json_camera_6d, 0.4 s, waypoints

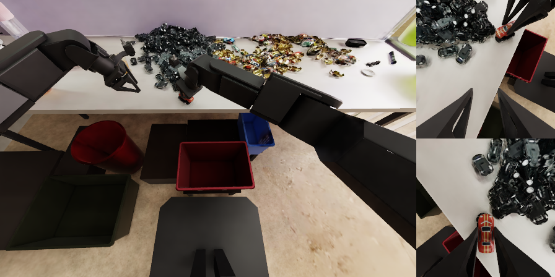R -94 -185 548, -42 15 89, 61 -68 41, 29. L -270 -196 491, 42 24 88, 45 79 -42, 45. Base. Camera 424, 2 -49 -87
{"right": {"position": [-0.094, -0.185, 0.548], "rotation": [-0.666, -0.720, -0.196, 0.613, -0.678, 0.406], "gripper": 0.029}, "left": {"position": [-0.270, -0.196, 0.491], "rotation": [0.790, -0.571, -0.222, 0.449, 0.787, -0.424], "gripper": 0.045}, "base": [0.000, 0.000, 0.000]}

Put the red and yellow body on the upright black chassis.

{"right": {"position": [-0.095, -0.184, 0.553], "rotation": [-0.658, -0.728, -0.189, 0.625, -0.669, 0.401], "gripper": 0.025}, "left": {"position": [-0.270, -0.196, 0.491], "rotation": [0.796, -0.568, -0.209, 0.446, 0.784, -0.431], "gripper": 0.045}, "base": [0.000, 0.000, 0.000]}
